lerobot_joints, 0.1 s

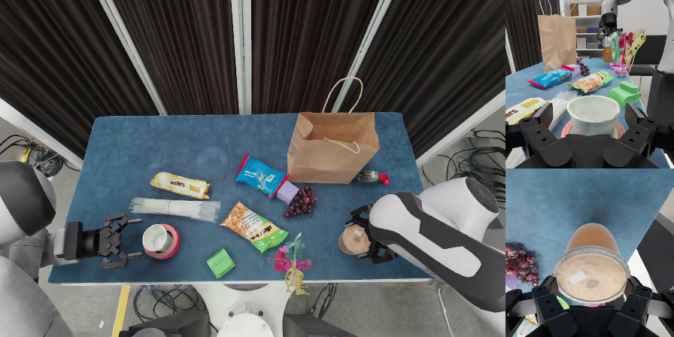R joints 19 -16 -39 -163 11 138 -2, 313 -294 123, -9 35 -93, -94 -34 -4, 71. L joints 8 37 38 -140 -63 74 138, 301 298 97, 21 -97 -14, -98 -20 -2, 85. Camera 179 -33 869, 41 3 -91, 4 -100 -1
{"right_j1.pos": 19.1, "right_j2.pos": -16.2, "right_j3.pos": -39.3, "right_j4.pos": -162.7, "right_j5.pos": 10.9, "right_j6.pos": 138.2, "right_j7.pos": -2.1, "right_grip.pos": 84, "left_j1.pos": 7.8, "left_j2.pos": 37.2, "left_j3.pos": 38.2, "left_j4.pos": -139.9, "left_j5.pos": -63.5, "left_j6.pos": 74.2, "left_j7.pos": 138.0, "left_grip.pos": 100}

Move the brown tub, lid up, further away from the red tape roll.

{"right_j1.pos": 18.4, "right_j2.pos": -10.9, "right_j3.pos": -43.4, "right_j4.pos": -156.6, "right_j5.pos": 12.3, "right_j6.pos": 135.7, "right_j7.pos": -1.2, "right_grip.pos": 37, "left_j1.pos": -5.6, "left_j2.pos": 16.3, "left_j3.pos": 44.7, "left_j4.pos": -152.8, "left_j5.pos": -61.9, "left_j6.pos": 89.0, "left_j7.pos": 126.5, "left_grip.pos": 100}
